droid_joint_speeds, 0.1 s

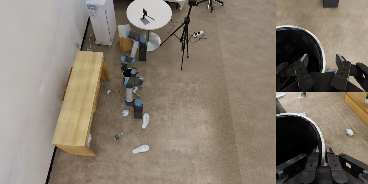R joints -287 -122 -95 -188 -94 -174, 297 -19 361, 14 70 -70, 94 -31 -12, 11. L joints 86 -72 125 -173 -89 -2, 100 15 408, -2 -50 -87, -100 3 1, 60. Camera -81 1750 3136, 3 -45 -89, -100 -7 0

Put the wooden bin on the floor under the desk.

[0.00, 0.00, 0.00, 0.00, 0.00, 0.00, 1.00, -0.01, 0.09, 0.03, -0.12, 0.00, -0.01, 0.29]
